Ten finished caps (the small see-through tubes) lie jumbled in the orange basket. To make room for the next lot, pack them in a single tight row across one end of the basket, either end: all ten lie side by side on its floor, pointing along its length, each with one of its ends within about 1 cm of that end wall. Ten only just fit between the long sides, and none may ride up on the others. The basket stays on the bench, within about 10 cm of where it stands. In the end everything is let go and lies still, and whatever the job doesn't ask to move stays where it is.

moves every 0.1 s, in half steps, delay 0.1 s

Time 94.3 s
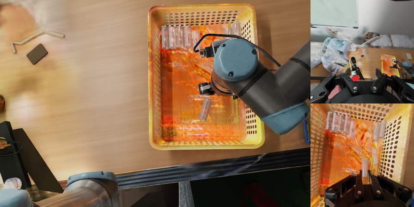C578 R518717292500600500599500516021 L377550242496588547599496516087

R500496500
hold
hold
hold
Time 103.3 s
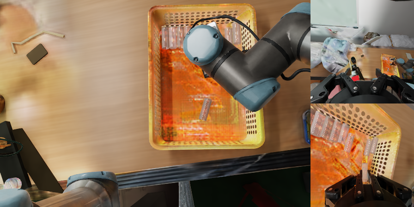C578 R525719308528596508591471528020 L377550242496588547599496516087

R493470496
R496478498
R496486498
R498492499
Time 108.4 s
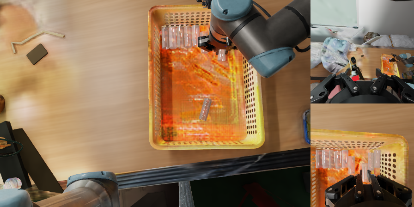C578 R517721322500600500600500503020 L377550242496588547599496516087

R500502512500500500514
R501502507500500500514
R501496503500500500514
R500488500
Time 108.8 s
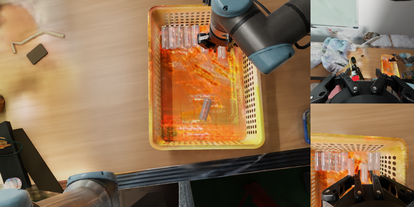C578 R518722324500600500600500503034 L377550242496588547599496516087

R500476500
R500464500
R499454502
R499452502
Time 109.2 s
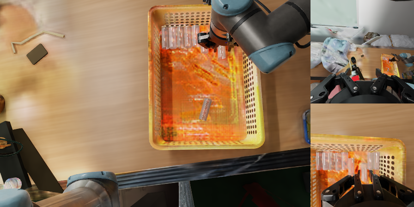C578 R518720324500600500600500503034 L377550242496588547599496516087

R499462502
R499472502
R499482502
R499490502
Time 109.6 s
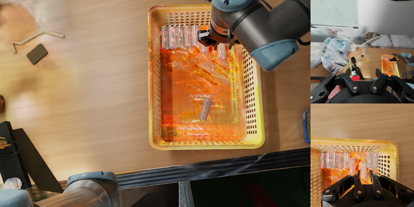C578 R518716324500600500600500503034 L377550242496588547599496516087

R499494502
hold
hold
hold
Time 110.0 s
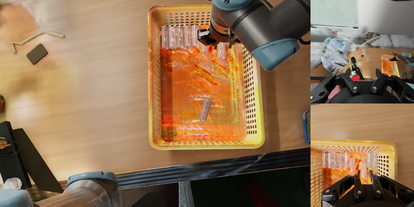C578 R518715324500600500600500503034 L377550242496588547599496516087

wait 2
R495502488
R480504457500508500500
R461504413498516499500
R444504362498526499500
R433506319498534499500
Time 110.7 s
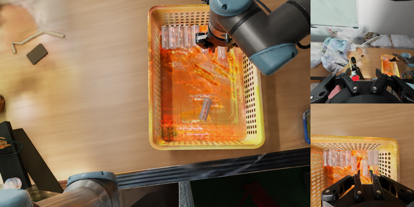C578 R515715320500600500600500500034 L377550242496588547599496516087

R430506286500540500500
R436508271500542500500
R448508275500542500500
R462508299500538500500
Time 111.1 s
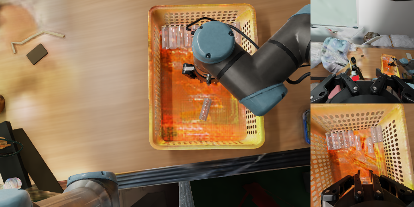C578 R507715296500600500599500485034 L377550242496588547599496516087

R476506345500530500500
R486504397500520500500
R495502438500512500500
R498502467
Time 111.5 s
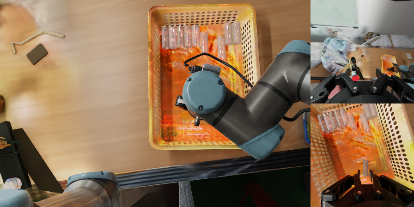C578 R503716276500600500596500472034 L377550242496588547599496516087

R500500484
R500500491
R500500496
hold
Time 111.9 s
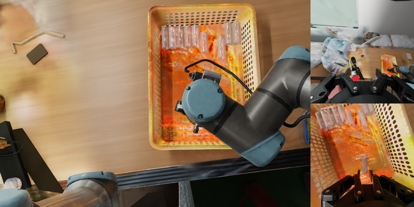C578 R503716274500600500595500470034 L377550242496588547599496516087

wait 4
R500510500
R501518498500496500500
R501528498
R501534498
R500536500
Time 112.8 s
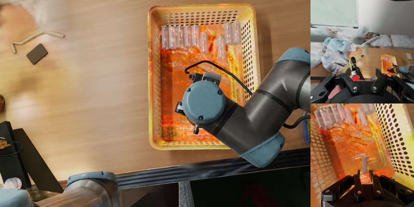C578 R503718273500600500595500470034 L377550242496588547599496516087

R500530500
R500526500
R500524500
R500518500500500500466
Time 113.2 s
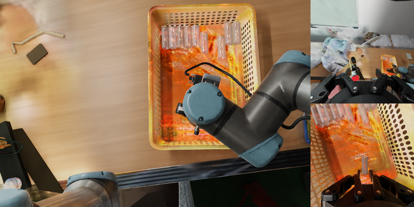C578 R503721273500600500596500471034 L377550242496588547599496516087

R500516500500500500466
R500510500500500500466
R500508500
R500506500500500500473
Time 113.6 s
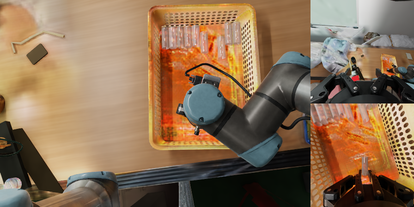C578 R503723273500600500596500471024 L377550242496588547599496516087

R500504500498500499479
R500492500498500499479
R500480500498500499479
R500468500
R500458500
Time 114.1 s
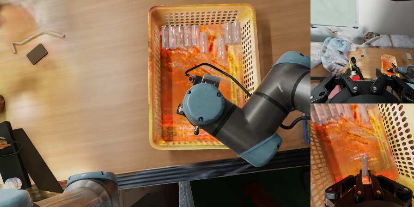C578 R503722273500600500596500471021 L377550242496588547599496516087

R499454502
R499464502
R499474502
R499484502
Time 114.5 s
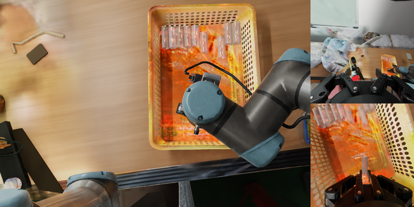C578 R503718273500600500596499471022 L377550242496588547599496516087

R497490501
R497496501
R497498501
hold
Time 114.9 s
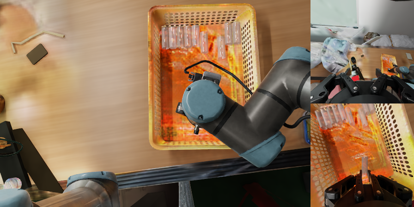C578 R503716273500600500596500471022 L377550242496588547599496516087

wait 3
R500502512500498500490
R505502541500492500490
R509502583500482500490
R517500626500470500490
R527500663500462500490
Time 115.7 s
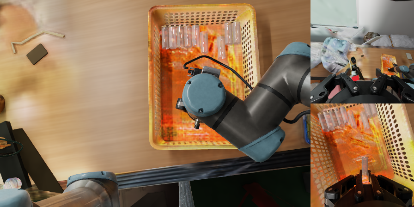C578 R503716278500600500597500474022 L377550242496588547599496516087

R538498685501456498490
R546498690501454498490
R549498673501458498490
R543500638500468500490
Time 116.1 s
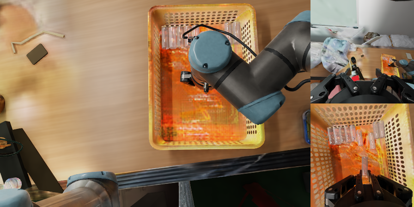C578 R507716298500600500600500491022 L377550242496588547599496516087

R531500593500478500490
R520502554500488500490
R512502527500494500490
R507502513
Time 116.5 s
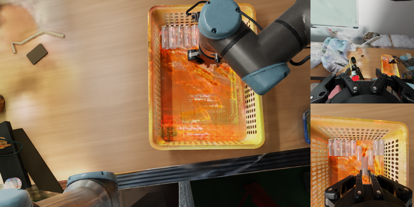C578 R511715312500600500600500502022 L377550242496588547599496516087

R504502505
hold
hold
hold
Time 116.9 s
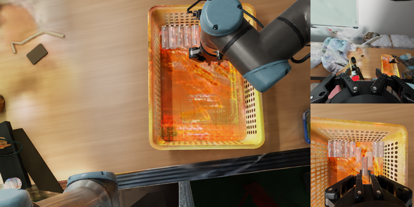C578 R512716313500600500600500503022 L377550242496588547599496516087

hold
R500510500
R500518500
R500530500
R501540498
R501536498
R500532500
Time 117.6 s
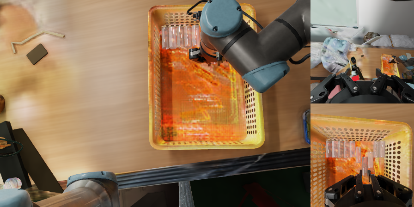C578 R512719313500600500600500503022 L377550242496588547599496516087

R499528502
R499520513
R500514525
R499508536
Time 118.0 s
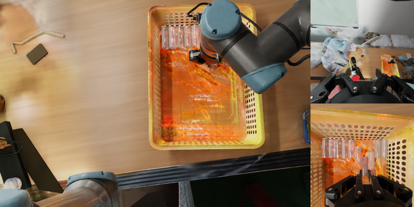C578 R512722313500600500600500503022 L377550242496588547599496516087

R498502545
R499500547
R499500547
R498500545
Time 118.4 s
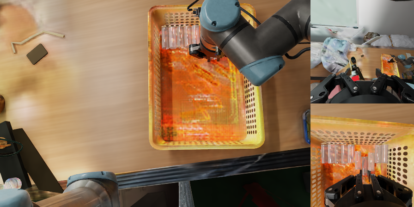C578 R511723318500600500600500503022 L377550242496588547599496516087

R499500536
R498500529
R499500518498500499514
R500500512498500499513
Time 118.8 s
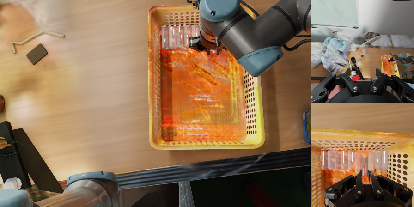C578 R511723323500600500600500503022 L377550242496588547599496516087

R501500507498500499513
R500500504500500500513
R500500491500500500513
R499500477
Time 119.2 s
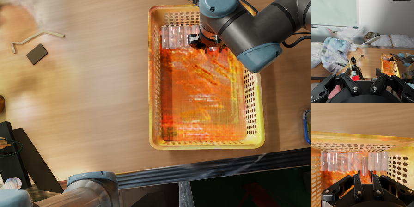C578 R511723324500600500600500503035 L377550242496588547599496516087

R501500464
R500498466
R499496472
R500496479
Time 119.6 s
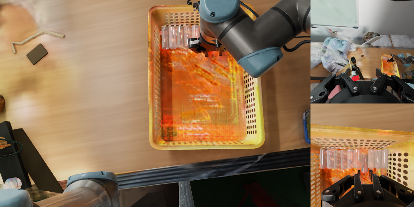C578 R512723321500600500600500503035 L377550242496588547599496516087

R499498486500500500473
R499498490500500500473
R499498493500500500473
R498498495
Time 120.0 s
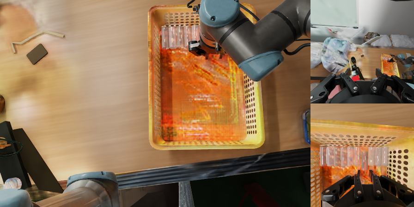C578 R512723319500600499600500503031 L377550242496588547599496516087

R499498506502500501481
R499496515
R498498524
R499498531
